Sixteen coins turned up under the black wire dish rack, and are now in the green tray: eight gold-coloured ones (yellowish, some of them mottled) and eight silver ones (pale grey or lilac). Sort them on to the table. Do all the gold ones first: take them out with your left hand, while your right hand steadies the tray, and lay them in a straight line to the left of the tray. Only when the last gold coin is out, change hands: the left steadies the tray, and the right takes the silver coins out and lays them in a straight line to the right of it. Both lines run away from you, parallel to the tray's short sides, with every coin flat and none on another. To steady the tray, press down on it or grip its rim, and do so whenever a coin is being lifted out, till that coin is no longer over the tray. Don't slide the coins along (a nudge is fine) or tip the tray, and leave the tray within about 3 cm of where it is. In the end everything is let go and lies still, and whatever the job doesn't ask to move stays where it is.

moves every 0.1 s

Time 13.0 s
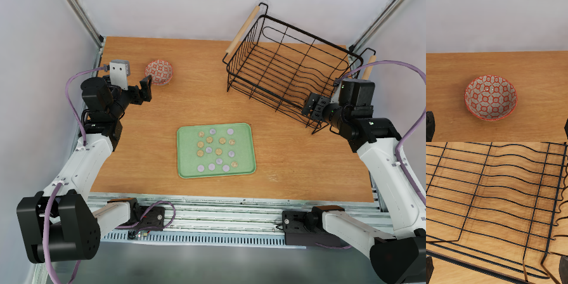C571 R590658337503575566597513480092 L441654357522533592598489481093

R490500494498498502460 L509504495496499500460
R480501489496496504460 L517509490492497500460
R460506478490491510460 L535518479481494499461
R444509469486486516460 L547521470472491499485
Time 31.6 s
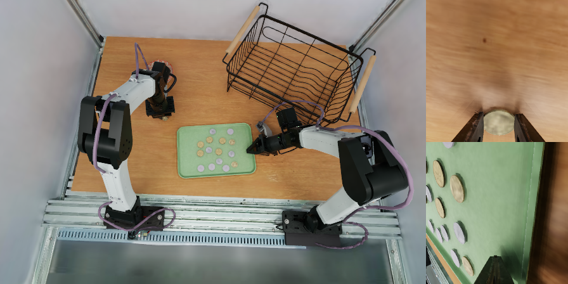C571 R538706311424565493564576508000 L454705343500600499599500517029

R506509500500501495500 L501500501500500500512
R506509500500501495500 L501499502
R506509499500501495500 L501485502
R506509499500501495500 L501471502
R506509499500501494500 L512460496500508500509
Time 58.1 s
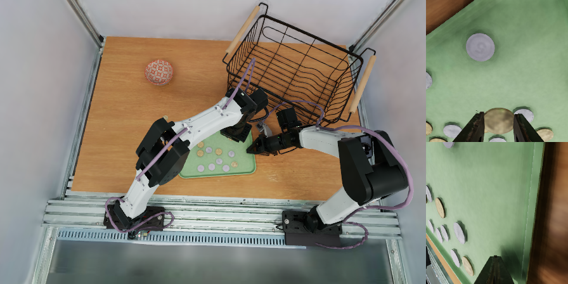C571 R538706311424565493564576508000 L518693319499600500589501455023

R506509500500501495500 L500506499499500501490
R506509499500501495500 L500506499
R506509499500501494500 L500506499499500501504
R506509499500501494500 L500506499
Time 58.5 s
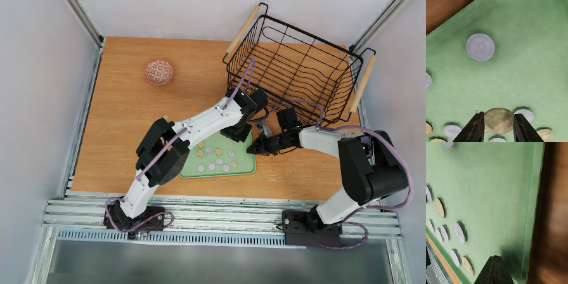C571 R538706311424565493564576508000 L518693319499600500589501455023

R506509499499501494500 L500506499499500501490
R506509499500501494500 L500506499
R506509499500501494500 L500505499499500500504
R506509500500501495500 L500504499
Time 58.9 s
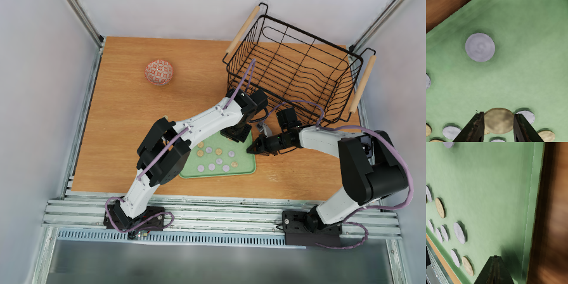C571 R538706311424565493564576508000 L518694319499600499589501455023

R506509499500501494500 L481501499500500500490
R506509499500501494500 L462500498
R506509499500501494500 L436497497500500500504
R506509499500501494500 L425482502503499496500
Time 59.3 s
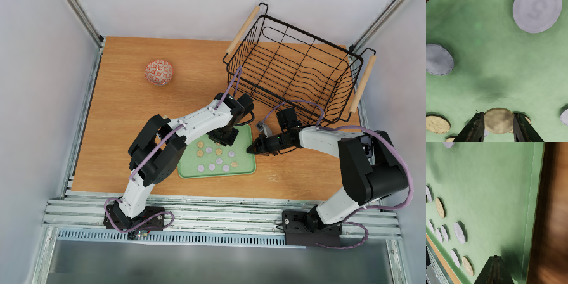C571 R538706311424565493564576508000 L503700316492599493590504456023

R506509499500501494500 L423474507506500493490
R506509499500501495500 L424475507507502493490
R506509499500501494500 L424483504506504495504
R506509499500501494500 L423489501505505496500
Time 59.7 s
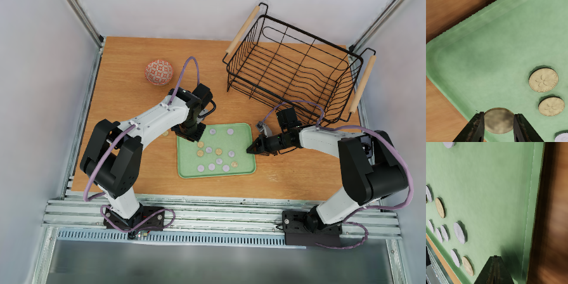C571 R538706311424565493564576508000 L477695318497600495592501461023

R506509499500501494500 L428499500504505497490
R506509499500501494500 L433507500504506497490
R506509499500501494500 L458517501504506498504
R506509499500501494500 L480524502504507498500
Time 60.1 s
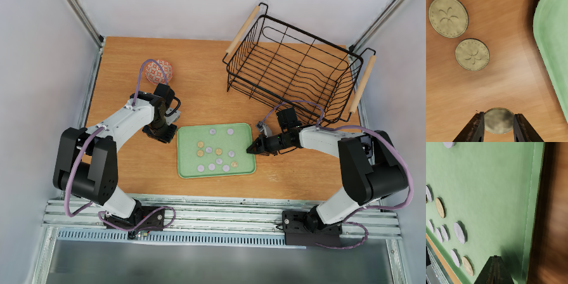C571 R538706311424565493564576508000 L455698317498600494592500462023

R506509499500501494500 L498520505505506498490
R507509499500501494500 L504516506505505498490
R506509499500501494500 L504512505504503499504
R506509499500501494500 L504509503502502499500
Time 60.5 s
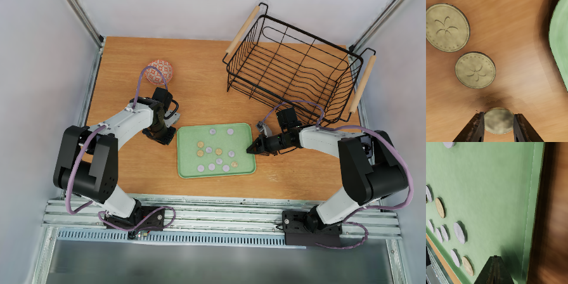C571 R538706311424565493564576508000 L455703318499600498591500459023

R506509499500501494500 L503506501501502499490
R506509499500501495500 L503504500
R506509499500501495500 L503502499501502499504
R506509499500501494500 L503502498
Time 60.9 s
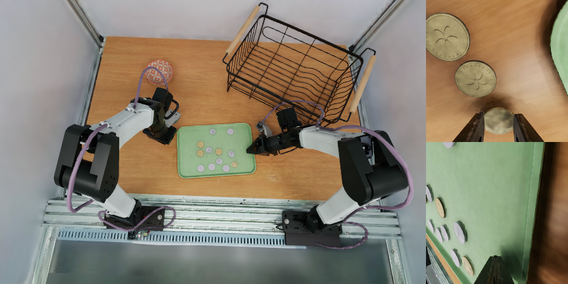C571 R538706311424565493564576508000 L455704319499600499591500458023

R506509499499501494500 L502502497500501500490
R507509499499501494500 L502501497
R507509499500501494500 L502500497500501500504
R506509500500501495500 L502500498
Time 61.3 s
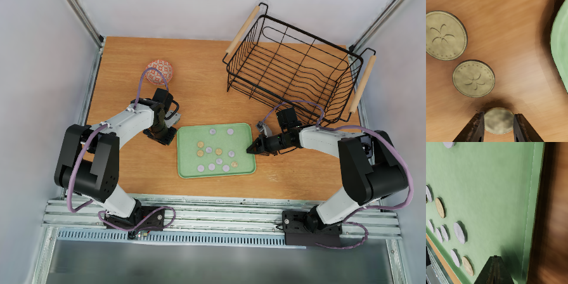C571 R538706311424565493564576508000 L455704318499600499591500458023

R506509499500501495500 L502500499500501500490
R506509499500501495500
R506509499500501494500 L501498501501500499504
R506509498499501494500 L500498501
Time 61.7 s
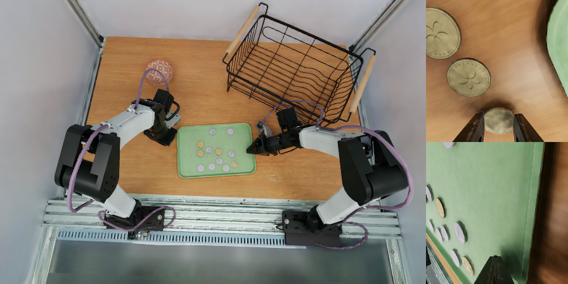C571 R538706311424565493564576508000 L455705318499600499590500457023

R506509498499501494500 L500498501500500499490
R506509499500501494500
R506509500500501495500 L500498500500500500504
R506509500500501495500 L500498500
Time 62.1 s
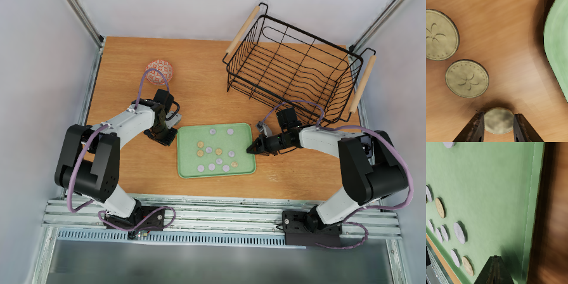C571 R538706311424565493564576508000 L456705318500600499590500457023

R506509499500501495500 L500499500500500500490
R506509499500501494500 L499500501
R506509499500501494500 L499501501
R506509499499501494500 L500502500500500500515
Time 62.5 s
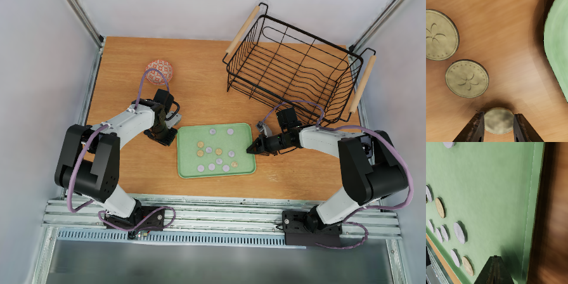C571 R538706311424565493564576508000 L456705318500600499590500457024

R507509499499501494500 L501501500500500500515
R506509499500501494500 L501501500500500500512
R506509500500501495500 L500500500
R506509499500501495500 L500488501
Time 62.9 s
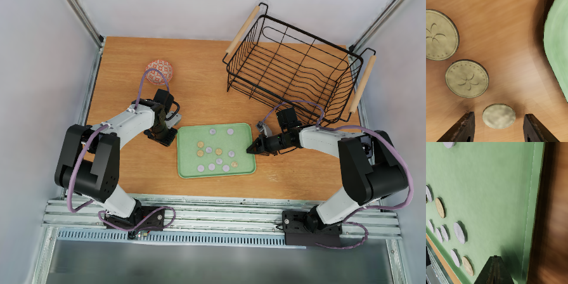C571 R538706311424565493564576508000 L455705318500600498590500457036

R506509500500501494500 L500475501
R506509499500501494500 L513464500501491500511
R506509499500501494500 L526455502502483500511
R506509499500501494500 L552465500501472500508
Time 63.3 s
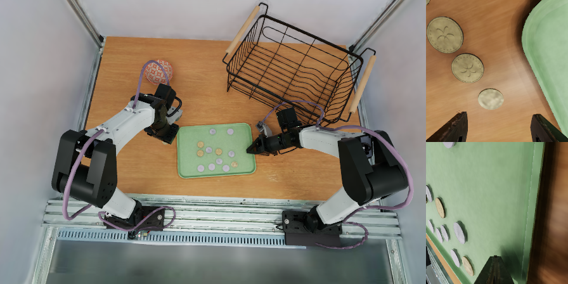C571 R538706311424565493564576508000 L460696319500600500593500462047

R506509499500501494500 L571480495499465500500
R506509499500501494500 L578498492497459501500
R506509499500501494500 L575512492495455501500
R506509499500501494500 L548525495496454502500
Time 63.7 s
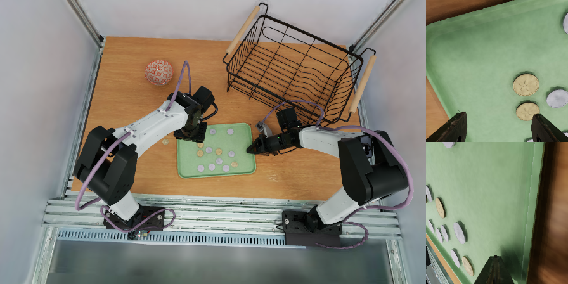C571 R538706311424565493564576508000 L486694316501600500599499489047

R506509499500501494500 L526530499497455502500
R506509499500501494500 L508527503499466501500
R506509499500501494500 L501525506501477501500
R506509499500501494500 L499522503501487501500
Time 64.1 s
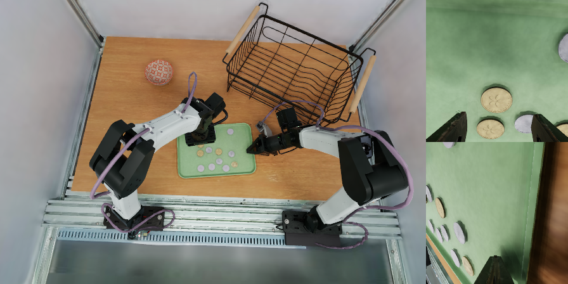C571 R538706311424565493564576508000 L491700315501600499599500517047

R506509499500501494500 L498520502500492502500
R506509499500501494500 L498517502500495502500
R506509499500501494500 L498516502500496502500
R506509499500501494500 L497513501499497502500
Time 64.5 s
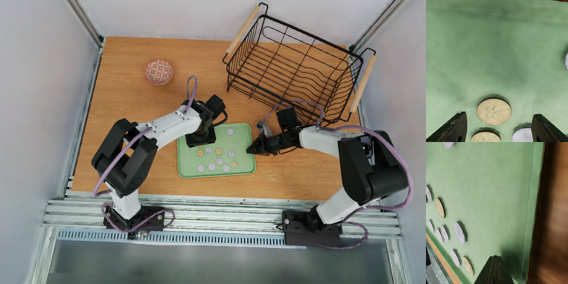C571 R538706311424565493564576508000 L492703315501600500598499520047

R506509499500501494500 L497511500499497502500
R506509499500501494500 L497510500499498502500
R506509499500501494500 L497509500499498502500
R506509500500501495500 L496509500499498502500
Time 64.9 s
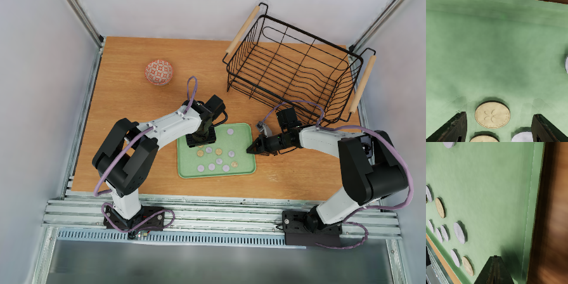C571 R538706311424565493564576508000 L492703316501600500598499521047

R506509500500501494500 L496508499499498502500
R506509499500501494500 L496506499
R506509499500501494500 L497502501
R506509500500501494500 L498500502
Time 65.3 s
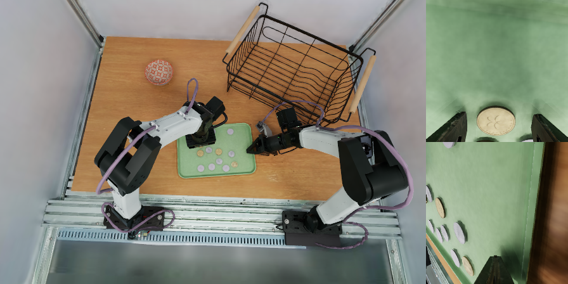C571 R538706311424565493564576508000 L491705315500600499598500522047

R506509499500501495500 L499500501
R506509500500501494500 L499500501
R506509500500501494500
R506509499500501494500
R506509499500501494500 L499500501500500501468
R506509500500501495500 L499500501500500501468
R506509499500501494500 L499500500500500501479
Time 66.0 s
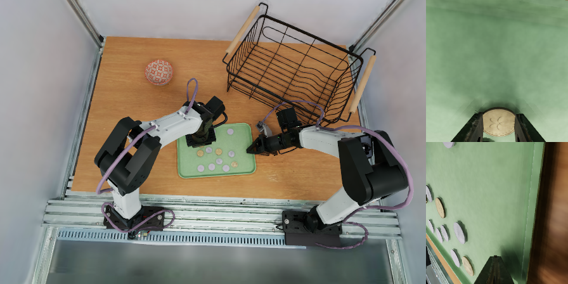C571 R538706311424565493564576508000 L491705315500600499597500522024

R506509499500501494500 L499500500500500501492
R506509499500501494500 L499500500500500501492
R506509499500501494500 L499500500500500501492
R506509499500501494500 L499487500
R506509499500501494500 L499473500
R506509499500501494500 L496465499
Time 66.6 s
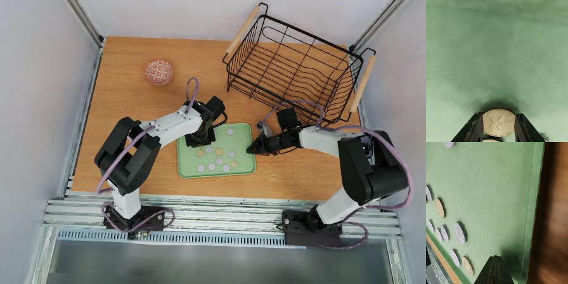C571 R538706311424565493564576508000 L490704315498600498597502522024

R506509499500501494500 L496459500
R506509499500501494500 L497466500
R506509499500501494500 L499471500502500497490
R506509499500501494500 L503478502503501497490
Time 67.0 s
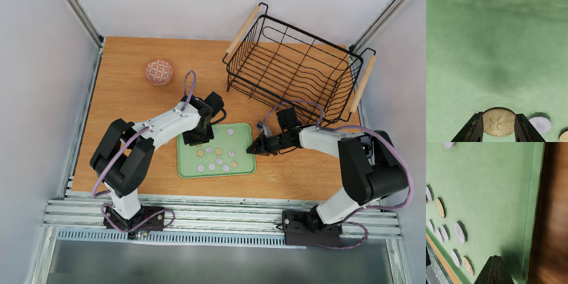C571 R538706311424565493564576508000 L488699314496600496597505524024

R506509499500501494500 L504482502503501496490
R506509500500501494500 L505482503503501496490
R506509500500501494500 L506482504503501496490
R506509500500501495500 L506484504503501496490
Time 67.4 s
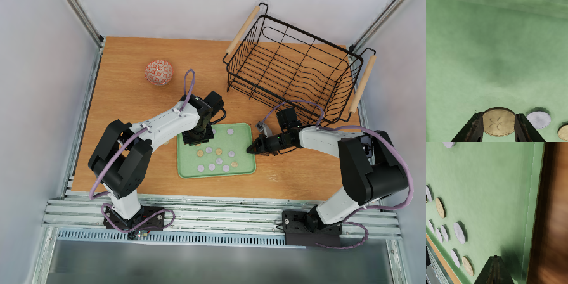C571 R538706311424565493564576508000 L489696315497600498597504524024

R506509500500501495500 L505488503502501497490
R506509500500501494500 L503495500
R506509499500501494500
R506509499500501494500 L501502499
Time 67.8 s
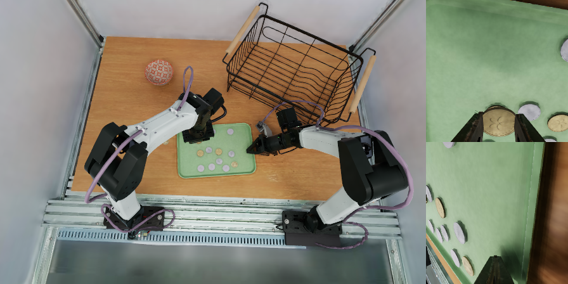C571 R538706311424565493564576508000 L489694315499600500597502524024

R506509500500501494500 L501502499
R506509500500501494500 L501502499
R506509500500501494500 L501502499
R506509500500501494500 L501502499
R506509500500501495500 L501502500
R506509500500501495500 L501502500
R506509500500501494500 L500502500
R506509499500501494500
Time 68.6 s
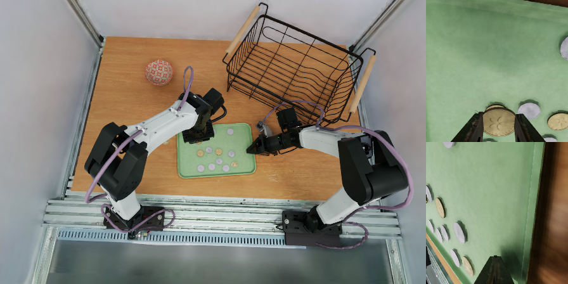C571 R538706311424565493564576508000 L489694315499600499597501523024

R506509499500501494500 L483501496500503500490
R506509500500501494500 L466500493500506500490
R506509500500501494500 L441499487500509500490
R506509499500501494500 L425494485501512499490
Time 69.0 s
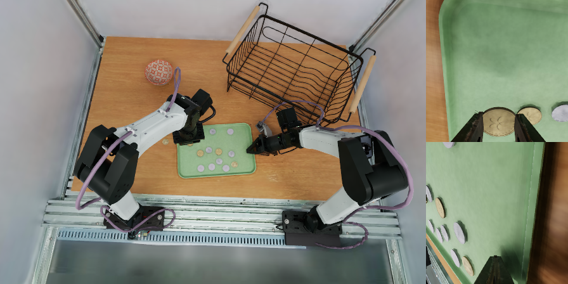C571 R538706311424565493564576508000 L478694313498600497598503520024

R506509500500501495500 L427501486502515499490
R506509500500501495500 L435511487502517499490
R506509499500501494500 L460526490501518500490
R506509499500501494500 L480533494501518500490
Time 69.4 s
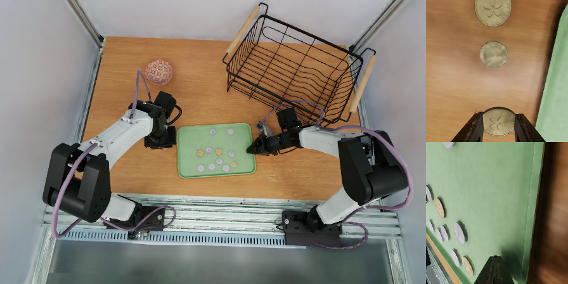C571 R538706311424565493564576508000 L458697309499600497600501510024

R506509499500501494500 L495528500503514499490
R506509499500501494500 L500523503503510499490
R506509499500501494500 L501519502502506500490
R506509499500501494500 L500517500500503500490
